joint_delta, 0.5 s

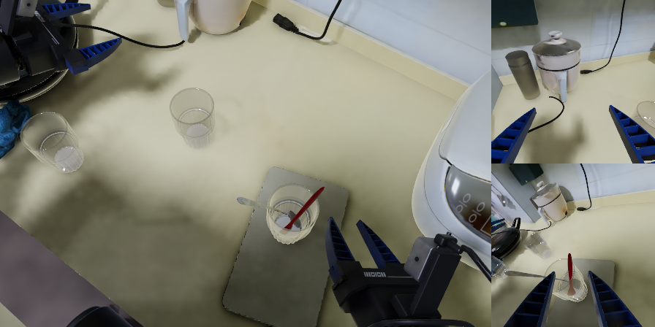R joints 13 -42 -12 -114 77 -52 50, 369 -218 184, 62 70 -36, 56 -71 -42, 45. L joints 8 12 28 -119 -114 -50 -42, 440 314 197, 93 -27 -26, -27 -96 2, 102. Camera 155 -199 717, 37 26 -89, 57 -82 0

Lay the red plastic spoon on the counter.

R471505522519501499505499
